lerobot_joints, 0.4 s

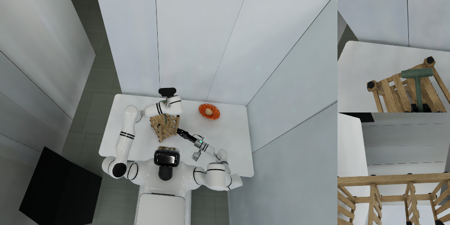R joints -1 106 -108 -64 -39 -64 -35, 331 -70 220, 48 88 0, 0 0 100, 39. L joints -110 -90 126 59 108 107 101, 418 36 363, 38 20 -90, 18 -97 -14, 12. Camera -153 -9 1412, 47 1 -88, 6 -100 2
{"right_j1.pos": -0.5, "right_j2.pos": 105.9, "right_j3.pos": -108.3, "right_j4.pos": -64.2, "right_j5.pos": -39.5, "right_j6.pos": -64.5, "right_j7.pos": -35.0, "right_grip.pos": 63, "left_j1.pos": -109.7, "left_j2.pos": -90.1, "left_j3.pos": 125.6, "left_j4.pos": 59.3, "left_j5.pos": 107.6, "left_j6.pos": 106.8, "left_j7.pos": 100.6, "left_grip.pos": 19}

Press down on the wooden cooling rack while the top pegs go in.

{"right_j1.pos": -1.5, "right_j2.pos": 105.2, "right_j3.pos": -107.9, "right_j4.pos": -64.0, "right_j5.pos": -39.0, "right_j6.pos": -65.8, "right_j7.pos": -35.5, "right_grip.pos": 64, "left_j1.pos": -110.1, "left_j2.pos": -92.2, "left_j3.pos": 127.3, "left_j4.pos": 57.0, "left_j5.pos": 108.9, "left_j6.pos": 106.3, "left_j7.pos": 101.2, "left_grip.pos": 0}
